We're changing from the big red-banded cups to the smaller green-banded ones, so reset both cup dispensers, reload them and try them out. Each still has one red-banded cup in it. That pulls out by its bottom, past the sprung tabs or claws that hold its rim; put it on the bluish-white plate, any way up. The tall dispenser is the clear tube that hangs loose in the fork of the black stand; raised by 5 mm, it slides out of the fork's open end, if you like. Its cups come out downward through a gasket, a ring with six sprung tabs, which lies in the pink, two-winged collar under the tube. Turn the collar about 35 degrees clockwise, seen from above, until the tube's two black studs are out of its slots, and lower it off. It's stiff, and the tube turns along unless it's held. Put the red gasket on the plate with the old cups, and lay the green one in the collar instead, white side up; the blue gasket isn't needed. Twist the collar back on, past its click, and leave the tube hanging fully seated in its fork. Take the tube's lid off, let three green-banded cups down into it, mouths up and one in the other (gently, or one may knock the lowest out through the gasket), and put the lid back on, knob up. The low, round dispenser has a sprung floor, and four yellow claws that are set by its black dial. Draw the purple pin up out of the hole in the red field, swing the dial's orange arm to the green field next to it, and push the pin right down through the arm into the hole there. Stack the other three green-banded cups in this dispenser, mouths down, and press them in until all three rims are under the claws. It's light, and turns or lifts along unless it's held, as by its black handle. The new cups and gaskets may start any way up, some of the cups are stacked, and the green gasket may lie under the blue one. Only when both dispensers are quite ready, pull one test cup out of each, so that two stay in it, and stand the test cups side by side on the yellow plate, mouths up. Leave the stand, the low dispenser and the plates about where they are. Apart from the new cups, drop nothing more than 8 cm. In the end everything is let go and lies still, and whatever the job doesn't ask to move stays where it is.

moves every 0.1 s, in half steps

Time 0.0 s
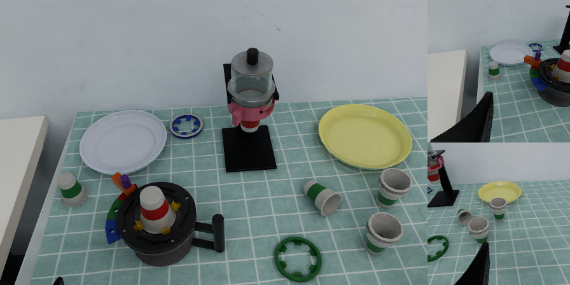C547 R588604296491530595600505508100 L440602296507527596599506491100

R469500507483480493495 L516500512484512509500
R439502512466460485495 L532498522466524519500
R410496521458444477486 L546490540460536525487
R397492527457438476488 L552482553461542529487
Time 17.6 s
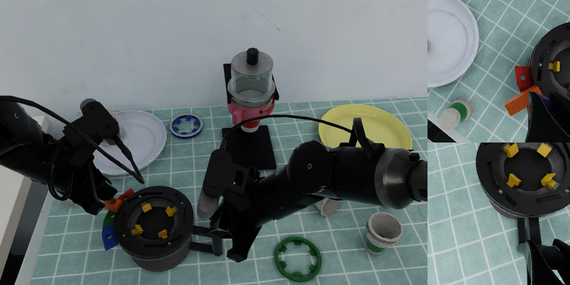C547 R495626325442581511518500598018 L455618338534590528562501421014

R501500504 L499506490
R501500504 L500506492
R501500504 L500504492
R501500504 L500504494
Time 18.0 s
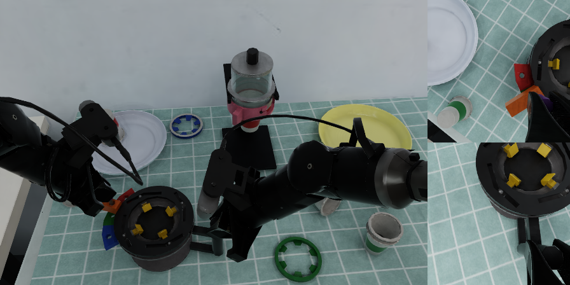C547 R495626325442581511519500598018 L454618337534590527562500422014

L501504496
hold
hold
hold
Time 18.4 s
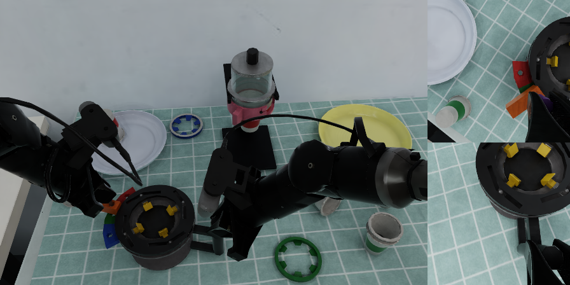C547 R495626325442581511519500598018 L454618337534590526562500421014

hold
L501502496
L500502494
L500500492
L500498492
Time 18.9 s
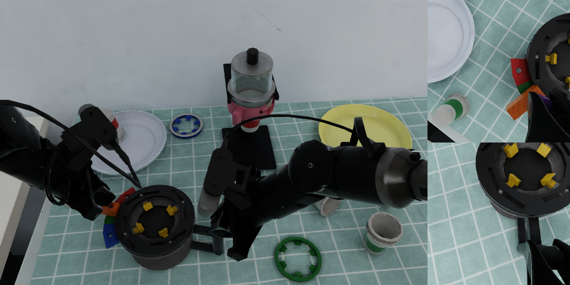C547 R495626325442580511519500598018 L454619335534591526562499421013

L500498494
L501498498
L503498503
L502500508
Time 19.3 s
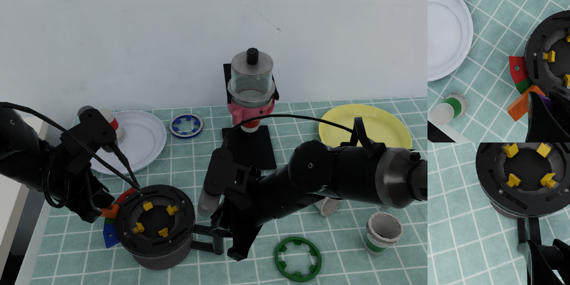C547 R495626326442580512519500598018 L454619335534591525562499421013

L504502511
L504504513
L503506518
L504508520
L504504520
L503500518
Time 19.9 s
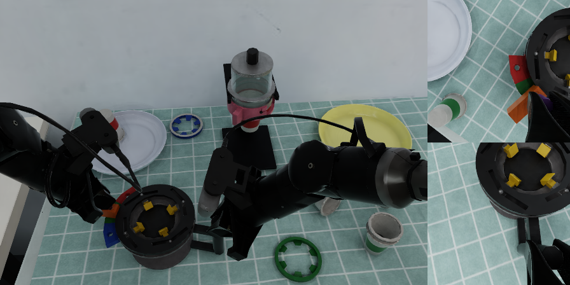C547 R495626326442580512520500598018 L454620335534591524562498421013

L503502518
L503506518
L503508518
L503510516
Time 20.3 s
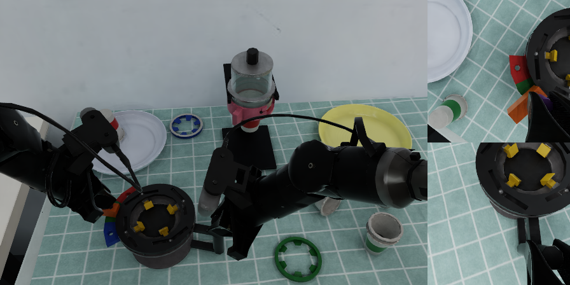C547 R495626326442580512520500598018 L454621335534591525561498421013

L505512515
L502516514
L502518512
R499500496 L502520512
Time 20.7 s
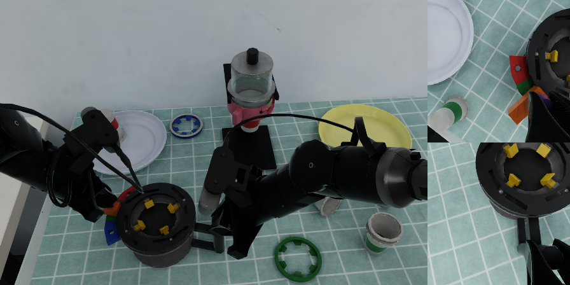C547 R495626326442580513521500598018 L454621336535590526561499421013

R498500494 L503520510
R498500494 L502518508
R498500494 L500516506
R498500494 L500516506
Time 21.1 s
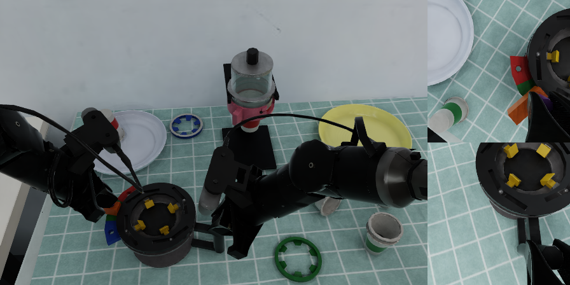C547 R495626326442580513521500598018 L454622336535590526561499421013

R499500496 L500516506
R499500496 L500512506
R499500496 L499508504
R499500496 L499508504
R499500496 L499506504
L499506504
R499500496 L499506504
L499506504
L499506504
L499506504
L499506504
L499506504
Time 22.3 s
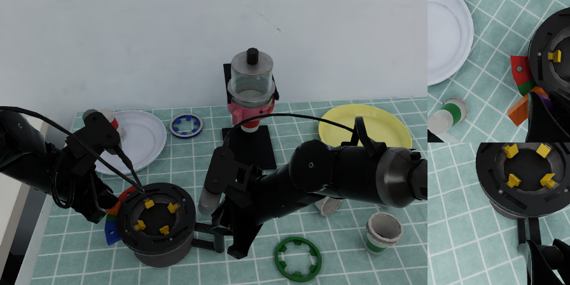C547 R495626326442580513521500598018 L455622337535590526561499421013

R499500496500498500533 L499508504501498502524
R499500498500498500533 L499506504501498502524
R497500497500498500522 L500502506501498502514
R493500492 L500490513
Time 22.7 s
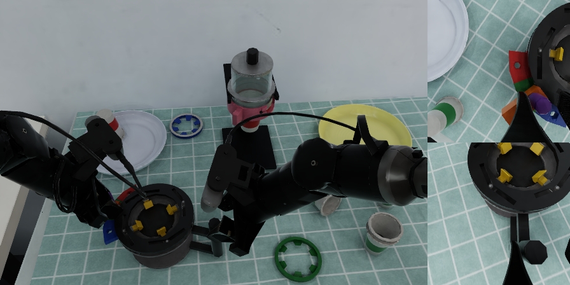C547 R496626328442580513522500598049 L455625335534591523562497421036

R493500492 L499490511
R496500493 L499490511
R496500493 L499490511
R496500495 L499490509
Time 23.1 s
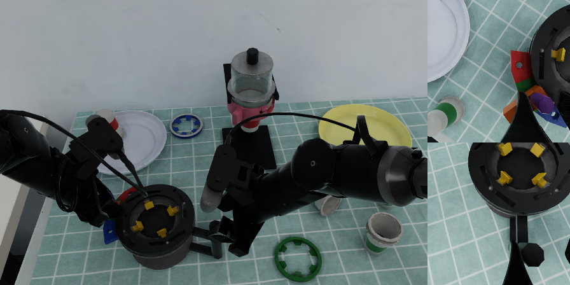C547 R496626327442580513522500598049 L455625336534591524562498421036

R497500497 L498492507
R507490496 L497480505
R517478493 L497468503504500499500
R546452488499502498500 L513446515519490492505
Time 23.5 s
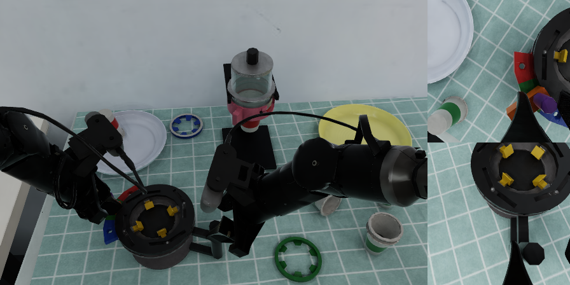C547 R496624326441580513522500598049 L454623337533591525562499422037

R573432486499506496500 L531428526533480486505
R613440486495522491509 L567442547543464476513
R641458488491538486509 L598466560548452471511
R662478488486554483514 L624496569552456478512
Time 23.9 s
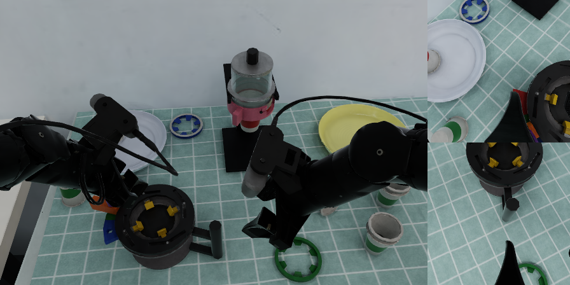C547 R513614324447582519535501594060 L467616345535579550575508434053

R672486489486562481511 L635512574555462487508
R677490490485566479514 L638524575555456487505
R679490489485566479510 L640526574555448481500
R676492488485566479513 L638510581561440475500
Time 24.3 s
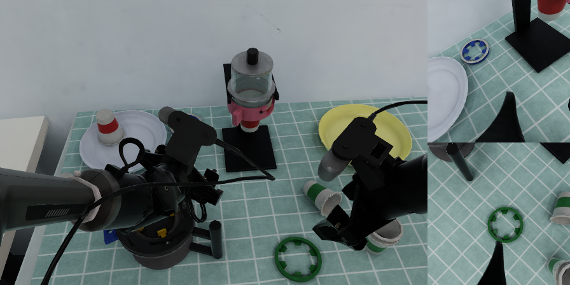C547 R541611323464589529567503574078 L492623356525559577588520456059

R674492487485564479509 L631496585564434470500
R636494487488550483507 L613482582567434465500
R601496488491536486500 L601474578566438463500
R558500491495520491500 L557474549546458473500
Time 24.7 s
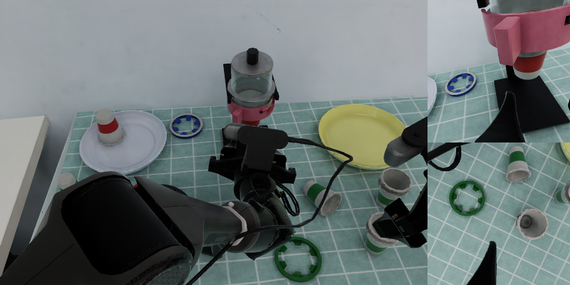C547 R561610322480593531585501553087 L514624370504524597599513492059

R529502493496510495500 L515476523523476487500
R515502495 L490482507509488495500
R511502496 L489484505503492497500
R512502498 L490486503503494497500
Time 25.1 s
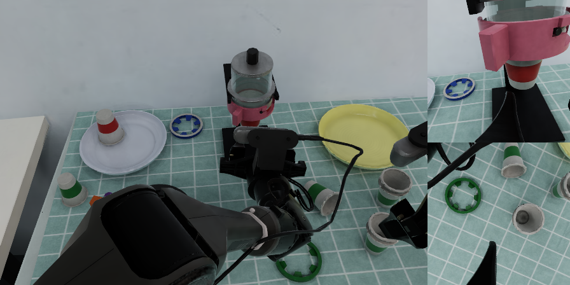C547 R563610322481593530586501551087 L516623371499518598600510499059

R512500498 L490488503503494497500
R510500497 L492490502
R506502498 L496492501
L499494502
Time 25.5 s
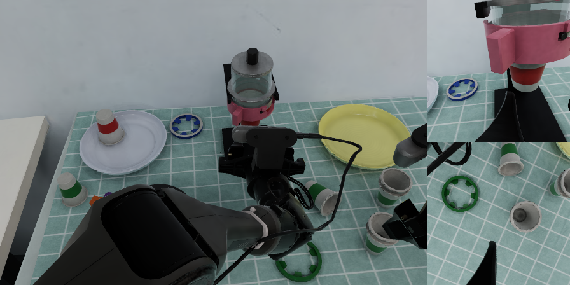C547 R564610321482594530586500551087 L515622371497517598600509501059

L499496502
L500496500
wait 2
L491494519503498497500
L484492536508494491500
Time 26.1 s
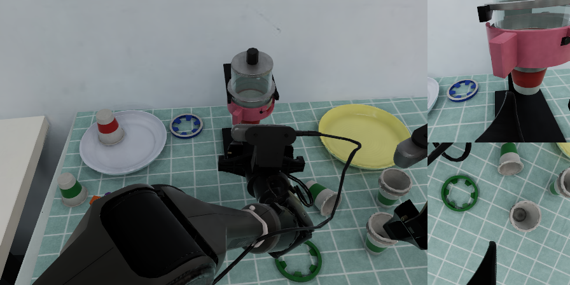C547 R564610321482594530586500551087 L514621373496516599600508503059

L484490549509492489500
L490496549510494491500
L497498539508496493500
L501500531507498496500
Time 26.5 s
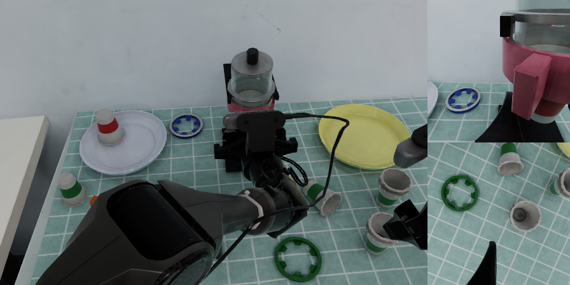C547 R564610321482594530586500551087 L512620381492512599600501508059

L503502518
L504504507
L505504503
L504504501
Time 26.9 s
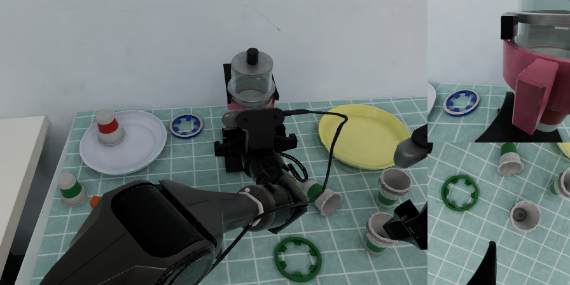C547 R564610321482594530586500551087 L512620382491511599600500509059

L504504501
L504504501501502502493
L504504501501502502493
hold
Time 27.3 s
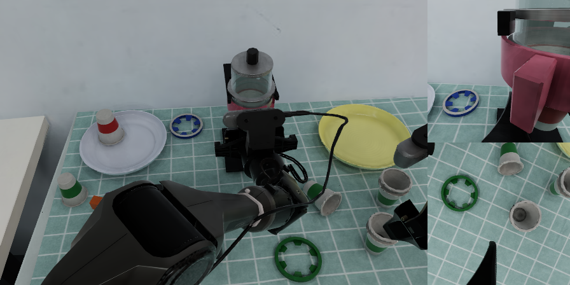C547 R564610321482594530586500551087 L512620382492511599600501508053

hold
hold
hold
L500500500500500500480
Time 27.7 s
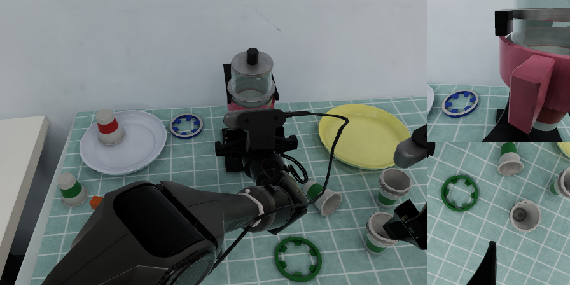C547 R564610321482594530586500551087 L512620382492510599600501508048

L500500500500500500480
L500500500500500500491
L500500500500500500491
L500500500500500500491
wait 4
L500510500
L500518500
L500534500
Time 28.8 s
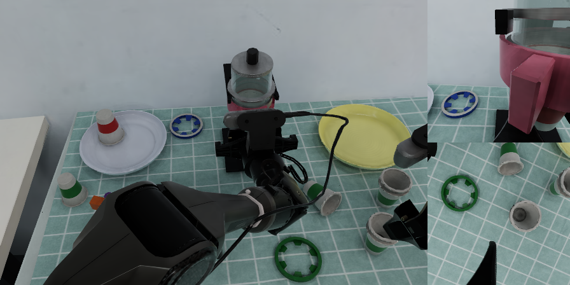C547 R564610321482594530586500551087 L512620383492509599600500508043

L502548499
L501562498
L501574496492502502490
L501588496488502502490
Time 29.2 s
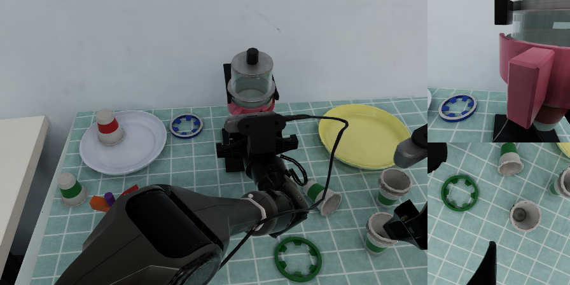C547 R564610321482594530586500551087 L512620383490502600600498510043

L500602494484504503490
L500596492482504503490
L499588490480504504490
L499548477488502502490
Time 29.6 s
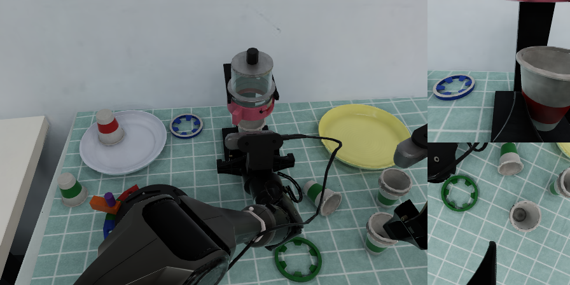C547 R564610321482594530586500551087 L512633383492508599600501508043

L502514466
L499504442496498499490
L499492421
L473486433499480469490
